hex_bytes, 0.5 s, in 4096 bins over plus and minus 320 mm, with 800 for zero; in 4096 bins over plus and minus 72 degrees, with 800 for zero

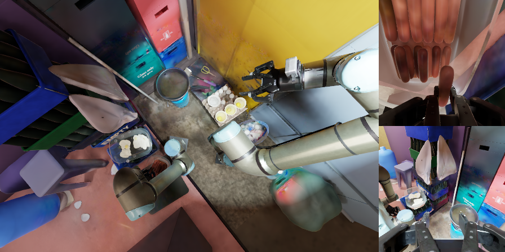R 160 526 207, -82 57 10, 12 1 99, 55. L -457 1310 -247, 6 84 54, -94 -14 32, 21. Camera 1439, -8 99 11, 100 8 0

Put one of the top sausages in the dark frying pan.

8008008008008008005F77B77F97C48398087F4C4B
